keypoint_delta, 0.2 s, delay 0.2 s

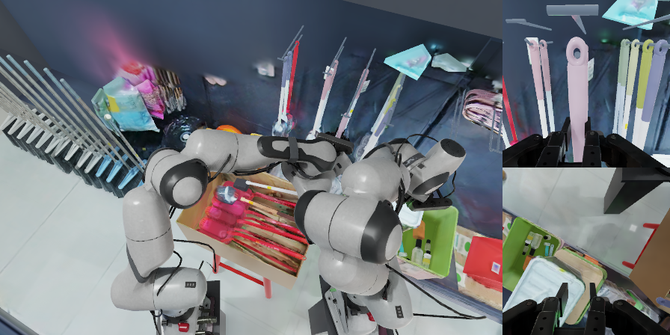R 540 1053 459, 1 100 -4, -100 1 -5, 30. L 308 920 693, 43 19 88, 90 0 -44, 20. Camera 1988, -2 86 51, 100 2 0

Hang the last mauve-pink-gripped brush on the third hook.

R500500500 L502503504484498508519498492
